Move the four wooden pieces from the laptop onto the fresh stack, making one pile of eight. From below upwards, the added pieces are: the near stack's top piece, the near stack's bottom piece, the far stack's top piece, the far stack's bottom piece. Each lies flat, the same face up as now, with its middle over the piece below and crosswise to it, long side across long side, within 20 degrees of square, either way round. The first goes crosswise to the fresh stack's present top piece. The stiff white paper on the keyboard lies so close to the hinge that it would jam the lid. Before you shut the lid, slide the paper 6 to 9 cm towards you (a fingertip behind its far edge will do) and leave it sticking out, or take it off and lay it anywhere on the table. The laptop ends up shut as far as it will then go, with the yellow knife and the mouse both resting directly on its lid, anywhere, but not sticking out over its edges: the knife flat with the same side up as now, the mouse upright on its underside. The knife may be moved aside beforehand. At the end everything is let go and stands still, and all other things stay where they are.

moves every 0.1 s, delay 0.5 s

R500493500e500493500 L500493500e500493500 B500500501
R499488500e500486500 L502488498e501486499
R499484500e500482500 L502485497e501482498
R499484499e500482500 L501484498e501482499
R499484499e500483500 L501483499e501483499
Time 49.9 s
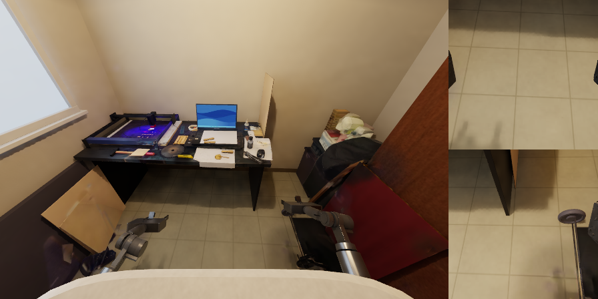C536 R608705385497569572600505500094e614661250 L403719368502570571600498500094e396663233 E500536

R499484500e500483500 L501483499e500483500
R500484500e500482500 L500484499e500483499
R500484500e500482500 L500484499e501482499
R499484499e500482500 L501484499e501482499
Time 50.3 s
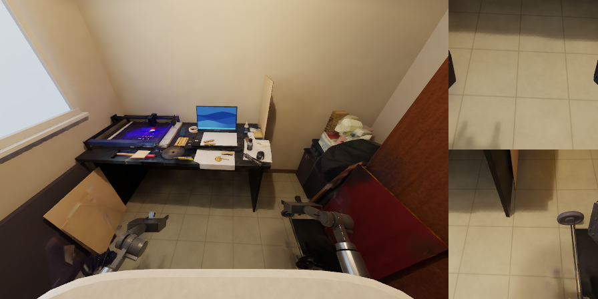C536 R603702389498569572600505499094e609658253 L398716373502570571600498499094e390661238 E500536

R499484499e500483500 L501483499e500483499
R499484500e500483500 L501483499e500483499
R499484500e500482500 L500483499e500483499
R500484500e501482500 L500483499e501482499
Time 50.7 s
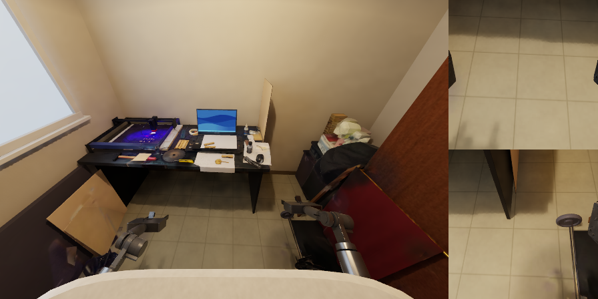C536 R604704388498569572600505498094e608660253 L398718374502570571600498499094e390663239 E500536

R500484500e500482500 L501484499e501483499
R499484499e500483500 L501484499e500483500
R499484499e500483500 L500483499e500483499
R500484500e500482500 L500483499e501482499
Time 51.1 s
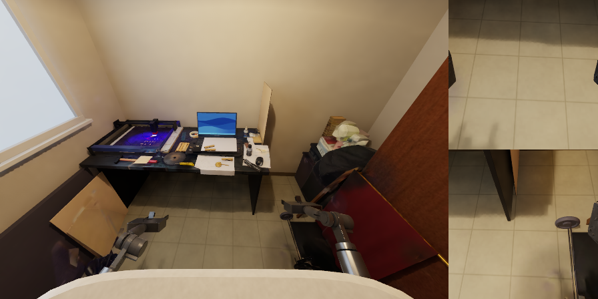C535 R603705391498569572600505499094e609661256 L398719375502570571600498499094e390663240 E500536

R499484500e500482500 L501484499e501482499
R499484500e500482500 L501484499e500483500
R499484500e500483500 L501483499e500483499
R500484499e500483500 L500483499e500483500
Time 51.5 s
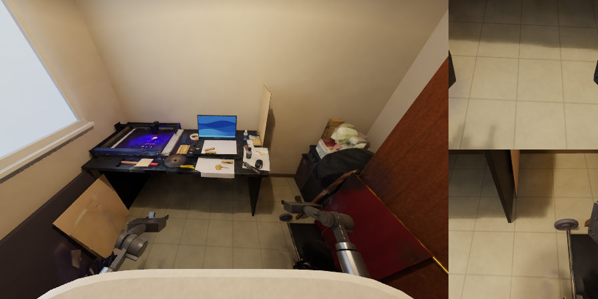C536 R606703388498569572600505498094e609660253 L400717375503570571600498498094e391662240 E500536

R500484499e500482499 L500484499e501482499
R499484500e500482500 L501484499e501482499
R499489500e500487500 L501488499e500488499
R499496500e500495500 L501495499e500495500
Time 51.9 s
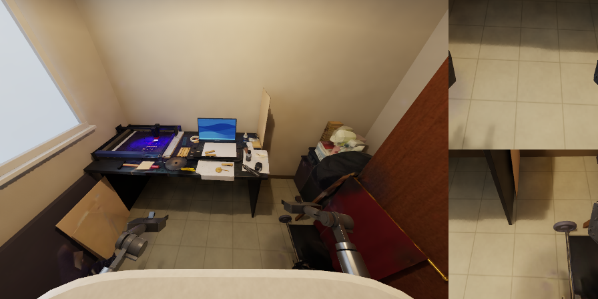C535 R605702391497569572600505500094e613658256 L400715372501570571600498501094e394660237 E500536

Re500498500 Le501498499
Re500498499 Le501498499
Re500498499 Le500498499
Re500498499 Le500498499
